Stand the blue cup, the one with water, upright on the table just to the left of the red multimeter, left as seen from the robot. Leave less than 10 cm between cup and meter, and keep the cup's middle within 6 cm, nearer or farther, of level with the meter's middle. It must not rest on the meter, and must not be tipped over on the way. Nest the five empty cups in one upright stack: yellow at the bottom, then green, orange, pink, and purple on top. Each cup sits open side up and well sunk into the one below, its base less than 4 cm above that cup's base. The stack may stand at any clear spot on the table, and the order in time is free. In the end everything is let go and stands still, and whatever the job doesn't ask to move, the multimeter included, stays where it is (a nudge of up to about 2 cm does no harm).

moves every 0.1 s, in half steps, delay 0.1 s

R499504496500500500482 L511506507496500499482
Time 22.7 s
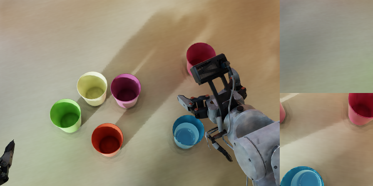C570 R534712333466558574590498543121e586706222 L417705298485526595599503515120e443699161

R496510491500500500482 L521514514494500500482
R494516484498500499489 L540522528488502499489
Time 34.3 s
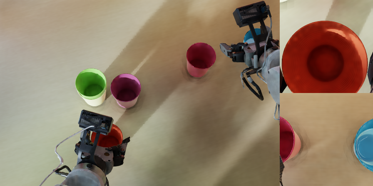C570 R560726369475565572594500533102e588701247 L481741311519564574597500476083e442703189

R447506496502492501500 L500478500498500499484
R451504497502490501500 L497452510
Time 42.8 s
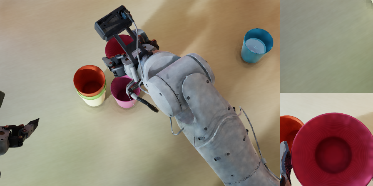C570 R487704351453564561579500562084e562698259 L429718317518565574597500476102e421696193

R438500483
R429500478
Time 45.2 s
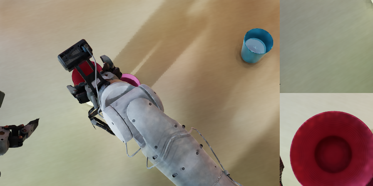C570 R466726345452564560578500562102e553699253 L429718317518565574597500476102e421696193

R511446499500498500500
R523424500500496500500
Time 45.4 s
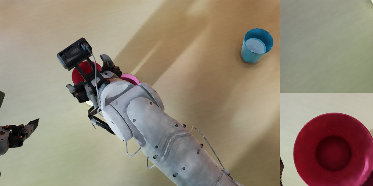C570 R467723344452565559578500563102e553699254 L429718317518565574597500476102e421696193

R541436501502494501500
R556462499502492501500
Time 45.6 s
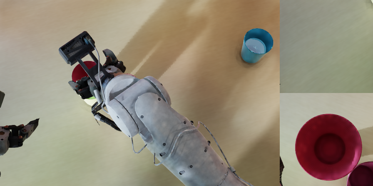C570 R469717344452565559577500564102e554699255 L429718317518565574597500476102e421696193

R568494496500492500500
R568508496500490500500
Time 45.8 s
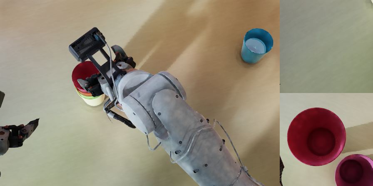C570 R476713344449564557574500567102e560700255 L429718317518565574597500476102e421696193

R557532495500490500500
R545544496500494500500
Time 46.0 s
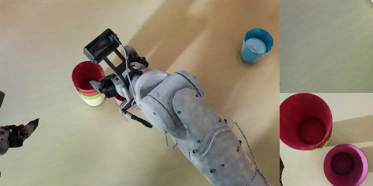C570 R482714343446564555572500570102e565701254 L429718317518565574597500476102e421696193

R526536495
R511530497498496499500
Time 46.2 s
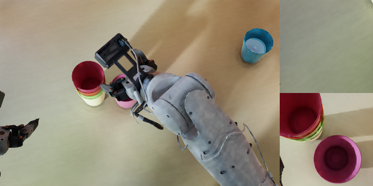C570 R486718343446564554571500571102e569702252 L429718317518565574597500476102e421696193

R502530499
R506536500498496499500
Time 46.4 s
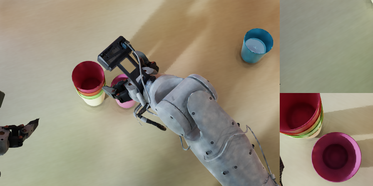C570 R487721343445564554569500572102e570702251 L429718317518565574597500476102e421696193

R502530499
R504522499
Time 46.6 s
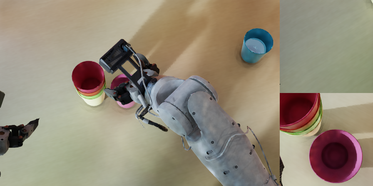C570 R487724343444564553568500573102e571702251 L429718317518565574597500476102e421696193

R501518498500498500500
R501518498
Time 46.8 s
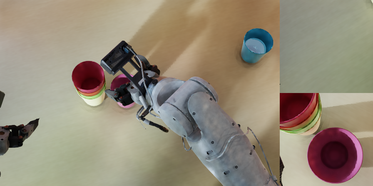C570 R487726343444564552568500573102e571702250 L429718317518565574597500476102e421696193

R501518498
R499516498499498498500
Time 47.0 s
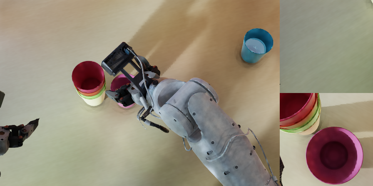C570 R488727343443564552568500573102e572703250 L429718317518565574597500476102e421696193

R499516498
R498510499
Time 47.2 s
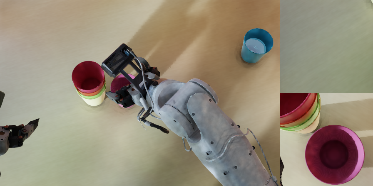C570 R488729343443564552567500574102e572703250 L429718317518565574597500476102e421696193

R498504499
hold
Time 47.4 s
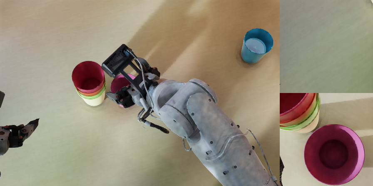C570 R488729343444565552567500574102e572703250 L429718317518565574597500476102e421696193

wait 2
R498514499
R500528500
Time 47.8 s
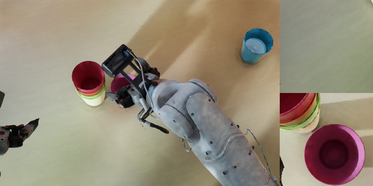C570 R488730343444564552567500574102e572703250 L429718317518565574597500476102e421696193

R501548498
R501564498
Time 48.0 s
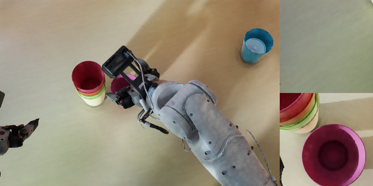C570 R488733343443564552567499574102e572703250 L429718317518565574597500476102e421696193

R501554496
R499538496
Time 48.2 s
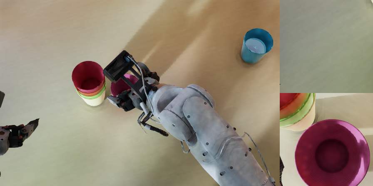C570 R488737344443564552567499574102e572703249 L429718317518565574597500476102e421696193

R497516497499498502463
R497508495499498502463
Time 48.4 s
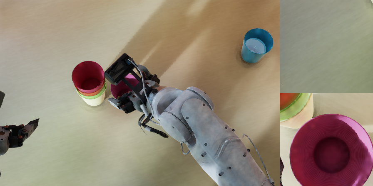C570 R488741344444564552567499574102e572703249 L429718317518565574597500476102e421696193

R499502498500500500476
R501502498498500499483
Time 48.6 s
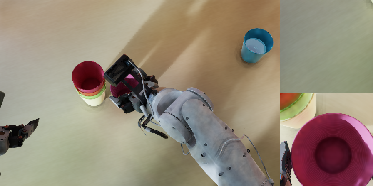C570 R488742343443564551567500575083e572703249 L429718317518565574597500476102e421696193

R501490498498500499483
R501478498500500500483
